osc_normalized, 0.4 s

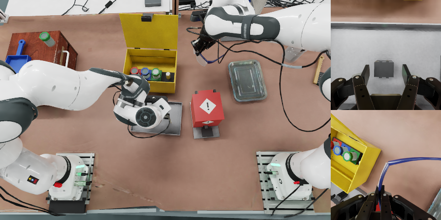R 534 -124 206, -10 25 -96, 34 -90 -27, 8. L 266 91 58, 33 -3 -94, -9 -100 0, 60. Camera -39 5 1038, 32 4 -95, -1 -100 -5

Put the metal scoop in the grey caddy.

[-0.102, 0.069, 0.019, -0.007, -0.009, -0.052, 1.00, 0.084, 0.172, 0.266, -0.034, 0.096, 0.217, -0.25]
